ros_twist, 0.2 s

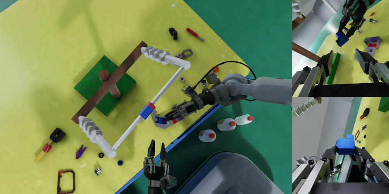R 470 -11 158, 26 97 0, 25 -7 -97, 38. L 423 71 163, 66 -70 -25, -66 -39 -65, 46. Camera 463 91 957, 14 -13 -98, -67 -74 0

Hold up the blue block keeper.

right_twist: {linear: {x: 0.000, y: 0.000, z: 0.000}, angular: {x: 0.00, y: 0.00, z: 0.00}}
right_gripper: {position: 0.000}
left_twist: {linear: {x: 0.007, y: -0.028, z: 0.006}, angular: {x: -0.58, y: 0.26, z: 0.19}}
left_gripper: {position: 0.046}
